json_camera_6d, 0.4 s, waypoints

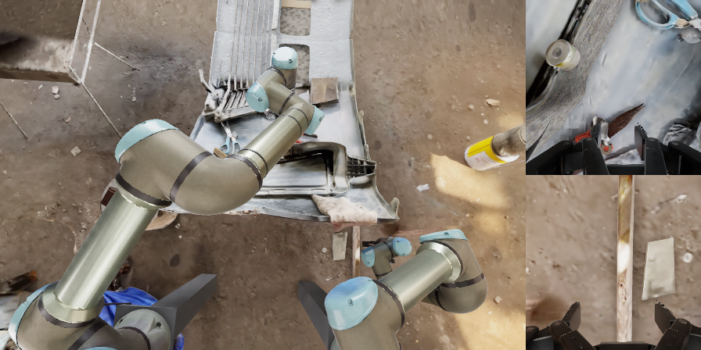R 576 363 1461, 0 21 98, -100 -6 1, 87. L 74 -197 1080, 3 45 89, -62 -69 37, 43. Camera 1715, 0 -21 -98
{"right": {"position": [0.576, 0.363, 1.461], "rotation": [-0.065, 0.975, -0.215, -0.998, -0.065, 0.010], "gripper": 0.087}, "left": {"position": [0.074, -0.197, 1.080], "rotation": [-0.785, 0.565, -0.254, -0.618, -0.694, 0.368], "gripper": 0.043}}

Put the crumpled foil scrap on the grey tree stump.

{"right": {"position": [0.576, 0.363, 1.461], "rotation": [-0.049, 0.976, -0.211, -0.999, -0.049, 0.006], "gripper": 0.088}, "left": {"position": [0.108, -0.171, 1.103], "rotation": [-0.779, 0.544, -0.312, -0.626, -0.697, 0.350], "gripper": 0.043}}
